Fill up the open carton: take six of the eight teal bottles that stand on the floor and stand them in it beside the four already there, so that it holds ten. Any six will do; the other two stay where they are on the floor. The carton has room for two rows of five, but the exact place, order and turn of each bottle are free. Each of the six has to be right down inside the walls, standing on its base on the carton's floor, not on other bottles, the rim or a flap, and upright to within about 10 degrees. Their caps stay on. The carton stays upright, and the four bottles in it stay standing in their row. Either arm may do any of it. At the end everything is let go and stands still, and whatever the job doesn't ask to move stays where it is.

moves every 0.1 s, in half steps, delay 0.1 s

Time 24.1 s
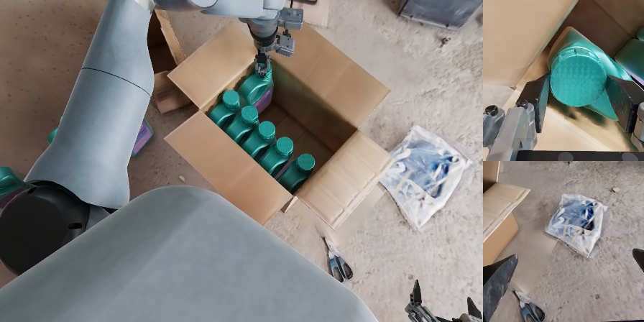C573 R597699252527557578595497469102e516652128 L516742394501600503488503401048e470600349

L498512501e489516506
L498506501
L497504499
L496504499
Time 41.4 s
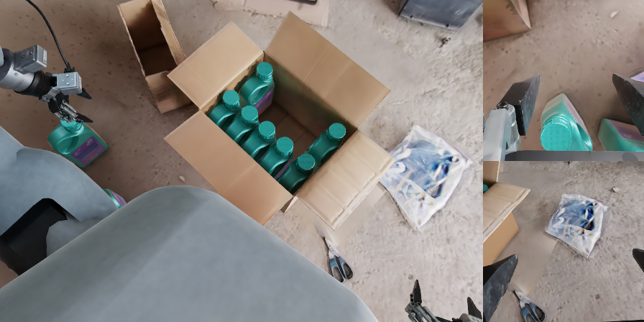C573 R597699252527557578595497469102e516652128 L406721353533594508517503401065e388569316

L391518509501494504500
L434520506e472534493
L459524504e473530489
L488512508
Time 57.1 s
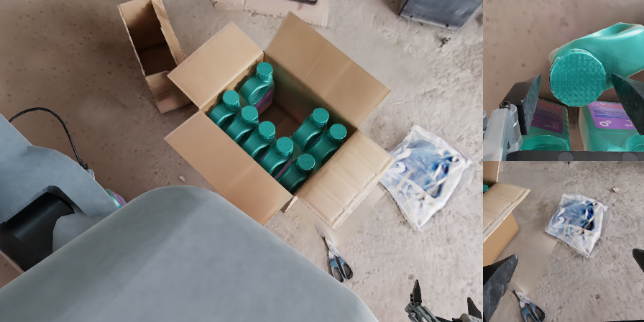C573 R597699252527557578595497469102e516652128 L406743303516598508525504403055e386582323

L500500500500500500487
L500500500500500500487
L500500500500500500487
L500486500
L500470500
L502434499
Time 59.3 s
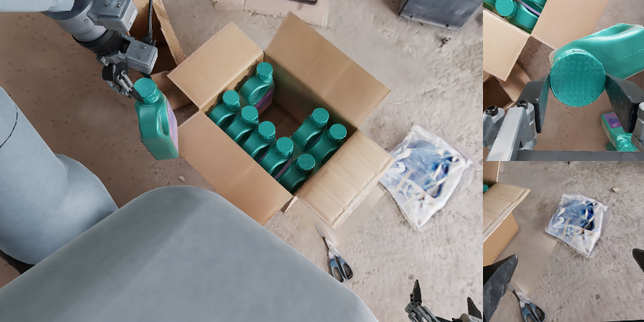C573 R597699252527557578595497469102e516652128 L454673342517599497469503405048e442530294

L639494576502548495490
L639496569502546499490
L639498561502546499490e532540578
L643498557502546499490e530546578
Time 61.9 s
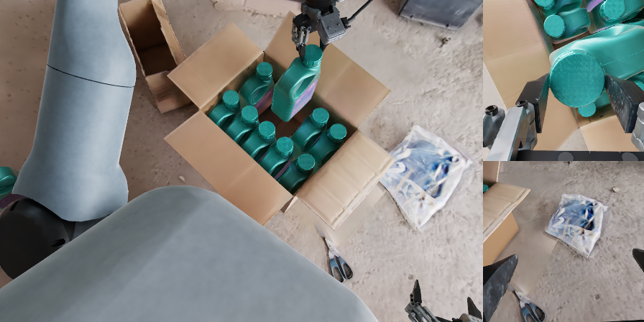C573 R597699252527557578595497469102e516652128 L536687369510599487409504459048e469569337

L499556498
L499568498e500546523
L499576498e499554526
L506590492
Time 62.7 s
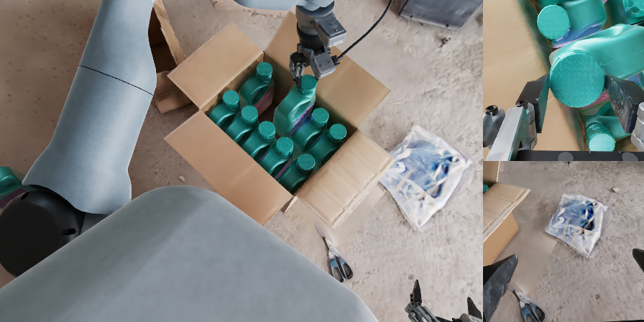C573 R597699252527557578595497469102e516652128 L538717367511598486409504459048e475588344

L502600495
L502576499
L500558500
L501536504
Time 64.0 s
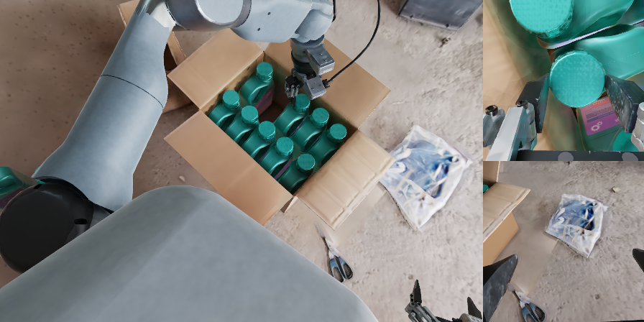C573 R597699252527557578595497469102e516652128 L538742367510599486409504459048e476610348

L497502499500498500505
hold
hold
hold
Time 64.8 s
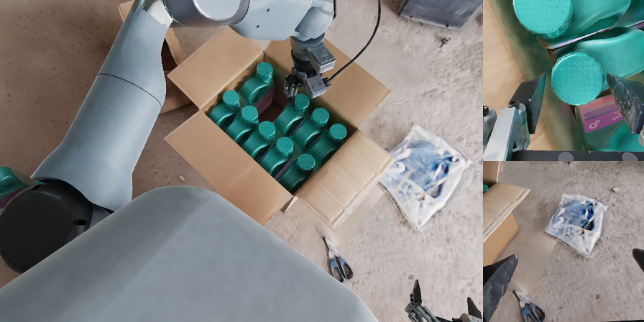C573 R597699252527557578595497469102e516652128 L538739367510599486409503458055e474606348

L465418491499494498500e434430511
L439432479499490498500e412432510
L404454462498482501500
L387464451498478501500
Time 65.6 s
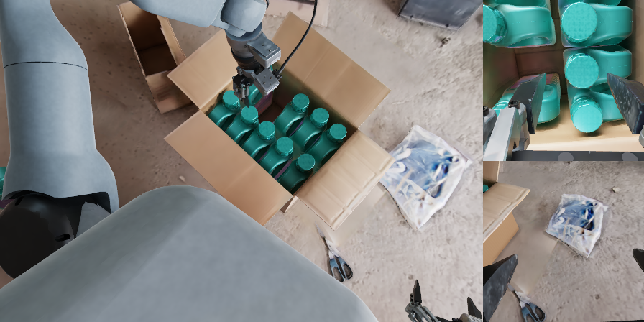C573 R597699252527557578595497469102e516652128 L503722358514599491425504434055e434584347

L369498443497460499500
L371498446497458499500
L387496451497462499500
L402498456499466498500
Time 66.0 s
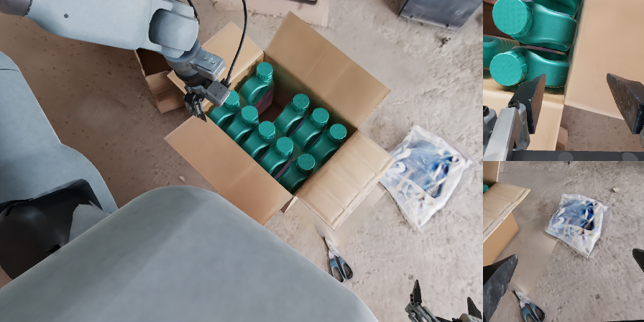C573 R597699252527557578595497469102e516652128 L477722349516599494448504415055e401586336

L420496467499470498500e384542412
L431496467499474498500e428504430
L436494476501476497500
L427496475500474500500
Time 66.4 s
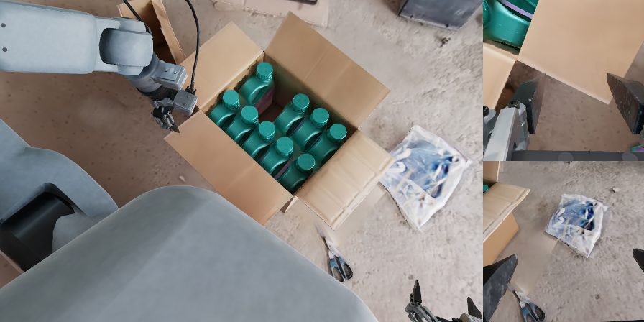C573 R597699252527557578595497469102e516652128 L462721343518598498467504406055e382589322

L412500474499470503500
L404502468499470503500
L392502464501466502500
L384500461499462503500
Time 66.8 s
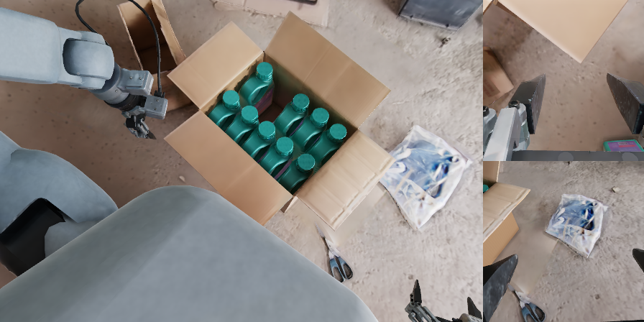C573 R597699252527557578595497469102e516652128 L446721339518598502488504401055e384574314

L371500455499458503500
L365502455498456501500
L357502451498456501500
L353502457499458503500
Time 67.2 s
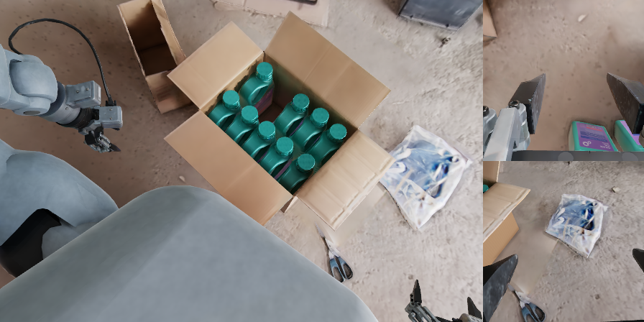C573 R597699252527557578595497469102e516652128 L425721333518598506514504401055e387563308

L350500456499460504500
L353500457499464504500e508496504
L357504457499468503500e500508511
L357508455499472504500
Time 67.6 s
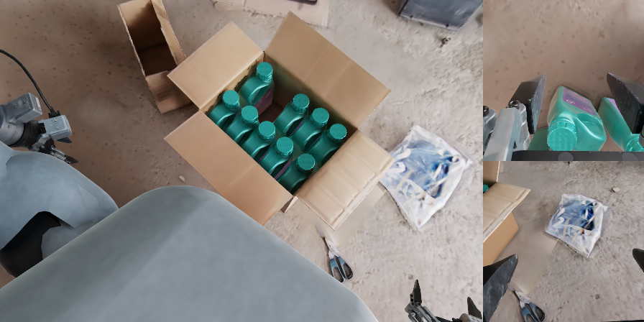C573 R597699252527557578595497469102e516652128 L399721326516598511540503409055e388559306

L382514461499478504500
L405518470499484503500
L443520484498492501500
L466520493
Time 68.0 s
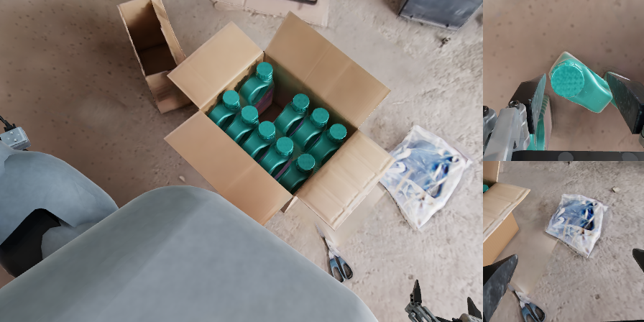C573 R597699252527557578595497469102e516652128 L375724319513598512555503417055e385565308

L489512500
L496504501
hold
hold
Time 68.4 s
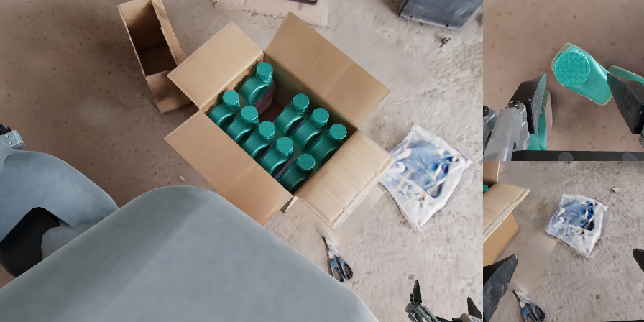C573 R597699252527557578595497469102e516652128 L372726318512599512556503417055e384568309

hold
L499518503502498499519
L498536501502498499519
L501564497500500500513
L498582501
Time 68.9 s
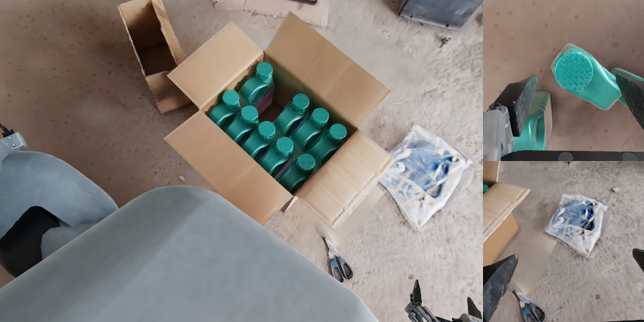C573 R597699252527557578595497469102e516652128 L372731319512598513556504417072e382572310

L500568500
L496544499
L492518501
L497506499
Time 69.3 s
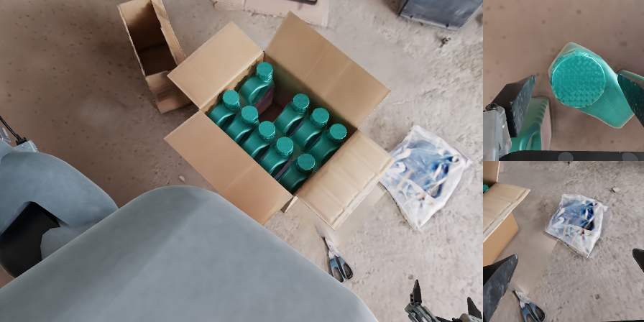C573 R597699252527557578595497469102e516652128 L372742319512598513556504417073e378582313

hold
hold
hold
L500500500500500500460
L500500500500500500460
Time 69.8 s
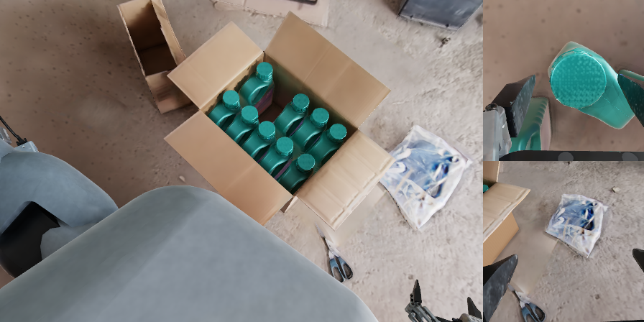C573 R597699252527557578595497469102e516652128 L372743318512598513556504417068e378583313

L500500500500500500471
L500500500500500500487
L500500500500500500487
L500500500500500500487
L500486500
L500470500
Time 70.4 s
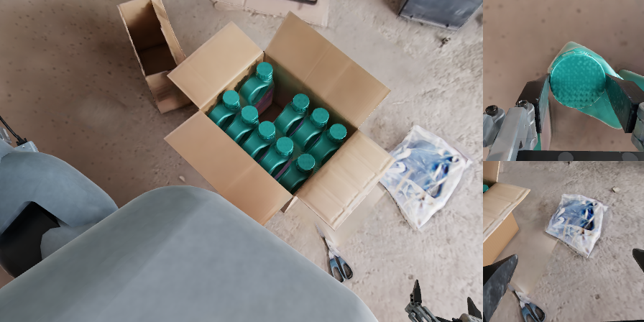C573 R597699252527557578595497469102e516652128 L371743318512598513556504417048e378582313

L503432501
L507404502
L513376506
L524366508
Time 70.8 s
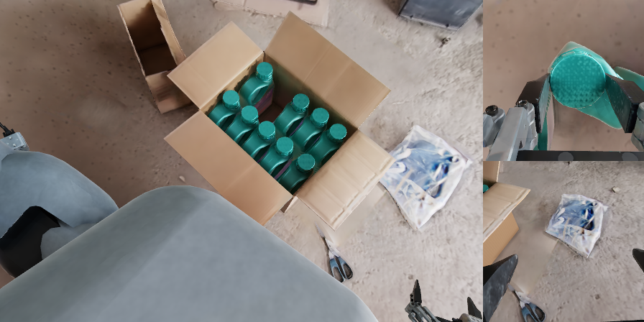C573 R597699252527557578595497469102e516652128 L371731319512598513556504417048e382572310

L541362519500504500490
L552368526
L570380537499508498490
L581388541499510498490
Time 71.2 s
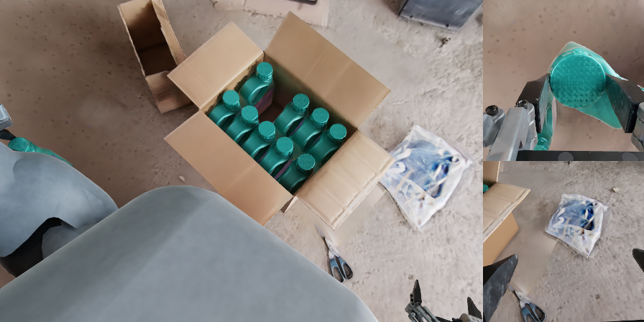C573 R597699252527557578595497469102e516652128 L379700324512598513555504416048e399547299

L597404552500512500490
L607416557500514500490
L623436558499518498490
L624448562500518500490
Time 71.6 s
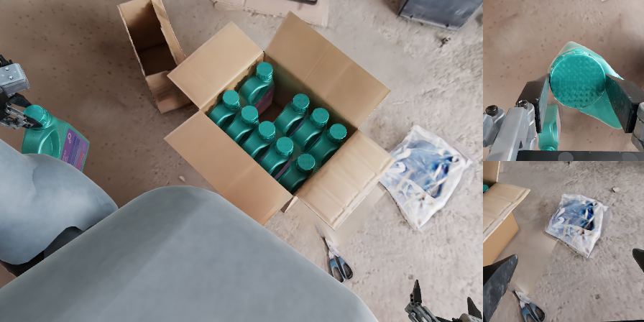C573 R597699252527557578595497469102e516652128 L395682333513598512550504413048e416535291

L632464559500520500490
L634472561500522500490
L637484557497524499490e522496507
L635492558498524501490e510502516
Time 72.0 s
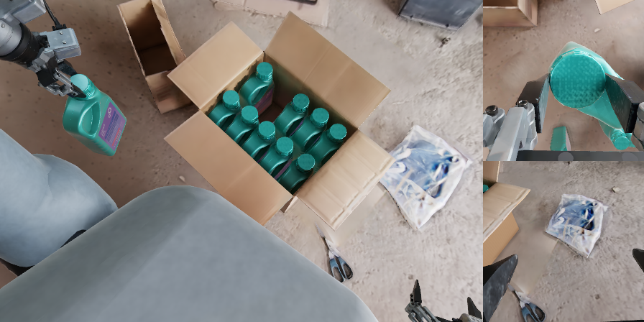C573 R597699252527557578595497469102e516652128 L423673347515598510538504408048e429530289

L640496560500524500490
L642500558500526500490
L638502555500526500490e517514549
L640502552500524500490e512520553
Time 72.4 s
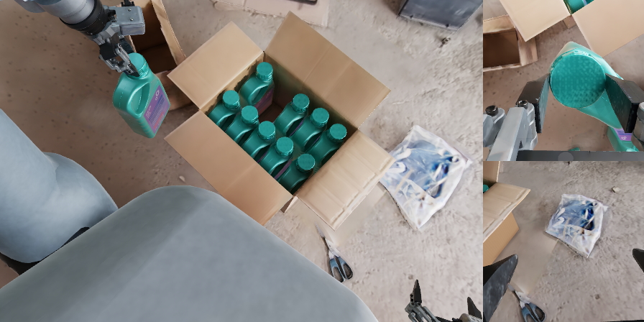C573 R597699252527557578595497469102e516652128 L450672358516598508523504403048e433531295

L646500552499524498490
L646500552500524500490
L643502549500522500490
L644502546500522500490e537534563
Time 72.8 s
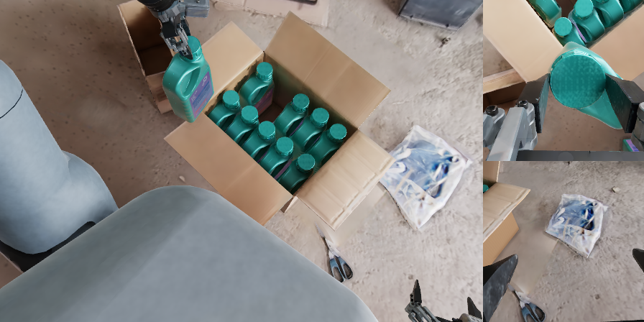C573 R597699252527557578595497469102e516652128 L478672367517598505508504400048e440536306

L643504545500520500490e534540566
L651502544501518497490
L648506539499516498490
L641510537500516500490e561552557
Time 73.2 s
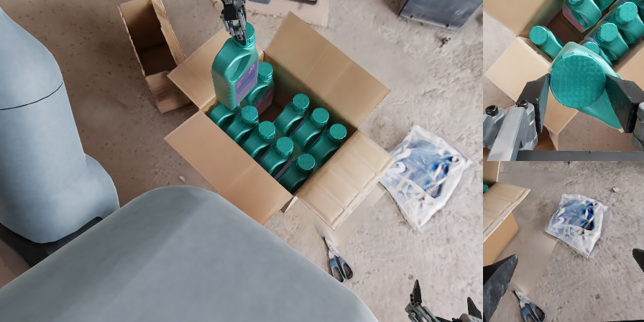C573 R597699252527557578595497469102e516652128 L506672376518598503496504400048e450543318

L615518531500512500490e541554555
L599520522499508498490
L560526513
L534526505e505528526
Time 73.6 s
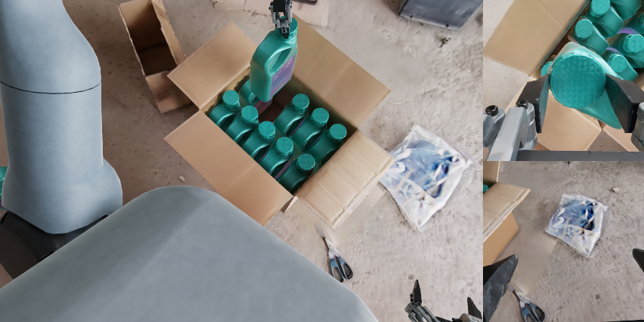C573 R597699252527557578595497469102e516652128 L526675381517598502489504401048e460551326

L509518501e488516519
L508506497
L504502499
hold
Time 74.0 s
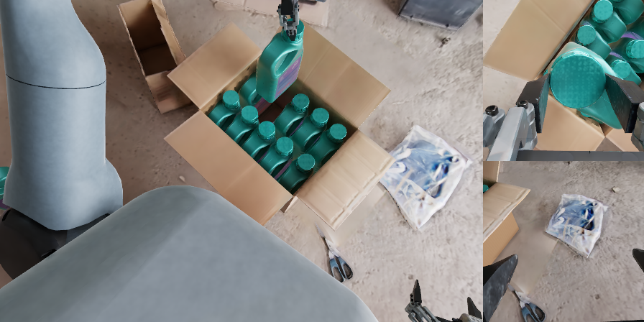C573 R597699252527557578595497469102e516652128 L529678382517598502488504401048e460555329

L501504497
L501502497
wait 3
L500512500
L500524500
L499538498
L499544498e492526524
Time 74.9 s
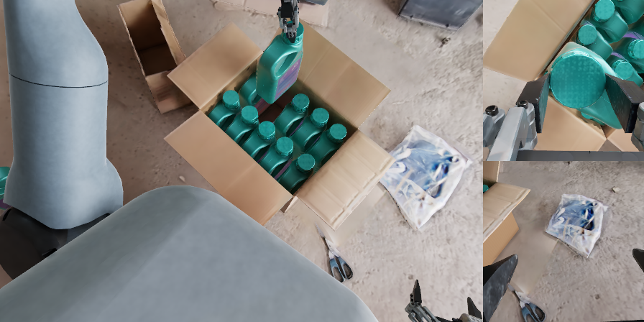C573 R597699252527557578595497469102e516652128 L529680382517598502488504401048e461556330

L499548496e490528527
L500548494
L502552495
L501556496
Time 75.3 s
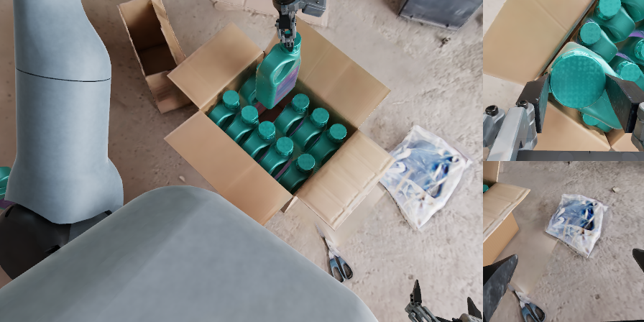C573 R597699252527557578595497469102e516652128 L529690382517598502488504401048e460561335

L499568498
L499574498e499550532
L499590498e500562536
L503600497
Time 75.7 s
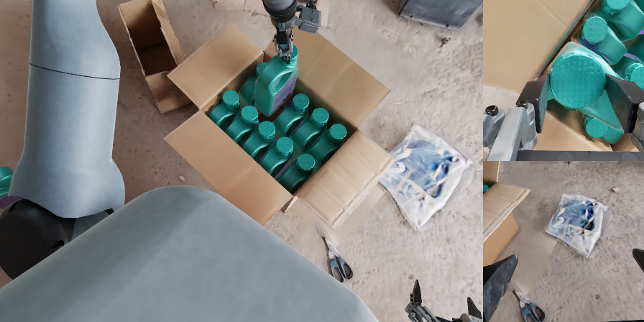C573 R597699252527557578595497469102e516652128 L529704382517598502488504401048e462570340

L503610497
L501614497
L501608497
L501600497e509582524
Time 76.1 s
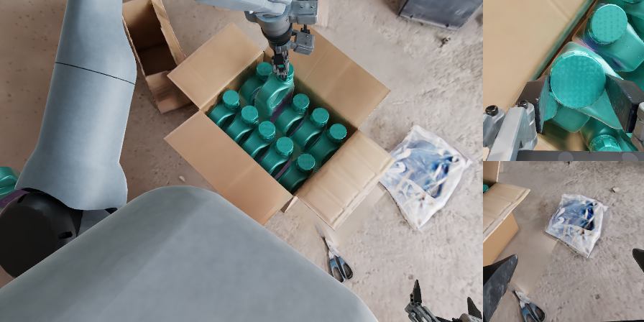C573 R597699252527557578595497469102e516652128 L529725382517598502488504401048e465584346

L502576499e500566519
L501556497
L503536501
L503526501
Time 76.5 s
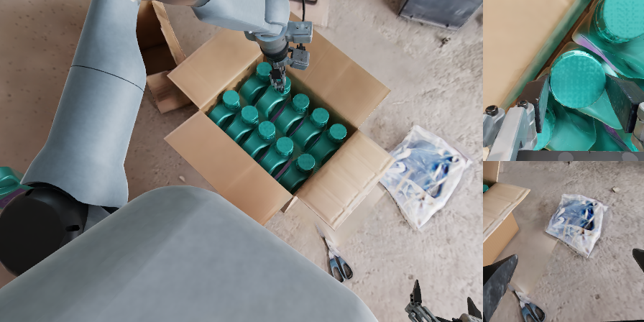C573 R597699252527557578595497469102e516652128 L529739381517599501488503401048e467595349

L504514501
L504508501
L503502501
L502502499
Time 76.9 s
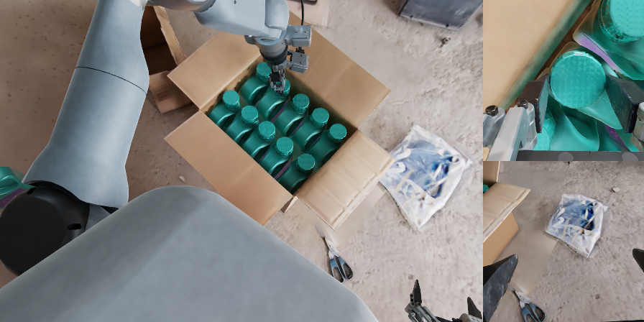C573 R597699252527557578595497469102e516652128 L529742382517599501488503401048e468598349

hold
hold
L502502499500502500527
L502502499500502500527
L500500500500500500521
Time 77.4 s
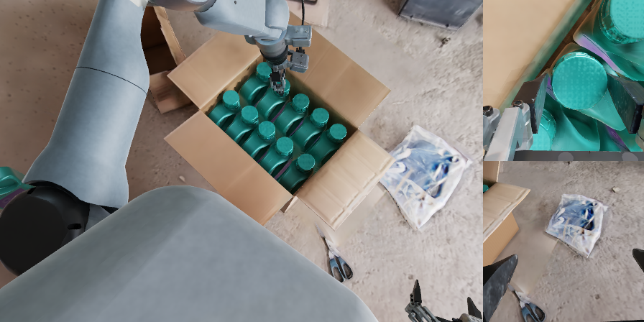C573 R597699252527557578595497469102e516652128 L529743382517598501488503401060e468599349

L500500500500500500506
hold
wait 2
L499482498
L500466500
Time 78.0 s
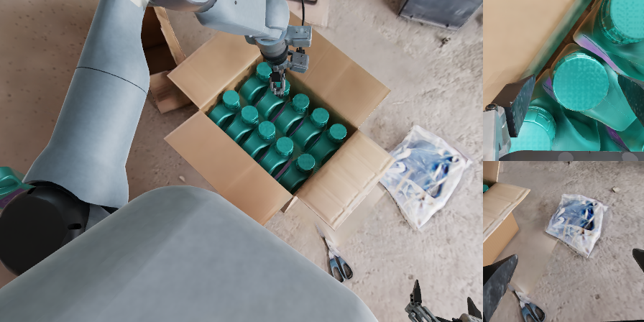C573 R597699252527557578595497469102e516652128 L529743382517598501488503401073e468599349

L501422502
L499392503
L497364499
L490356489e436402474
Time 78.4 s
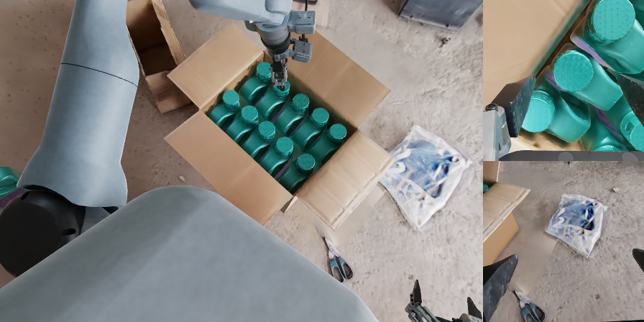C573 R597699252527557578595497469102e516652128 L529727381517599501488503401073e463586347

L477380476e429414474
L472410463
L470454462
L473480471
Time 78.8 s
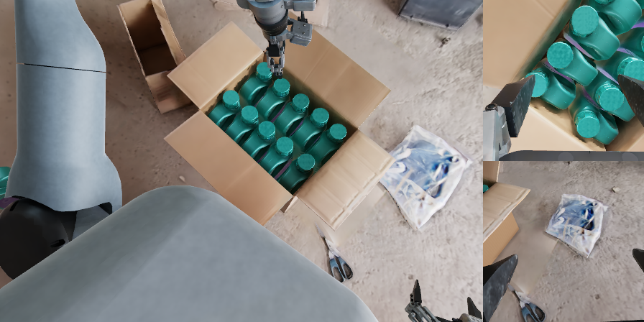C573 R597699252527557578595497469102e516652128 L524706376518598501488503401073e452571342

L483496483
L494498494
hold
hold
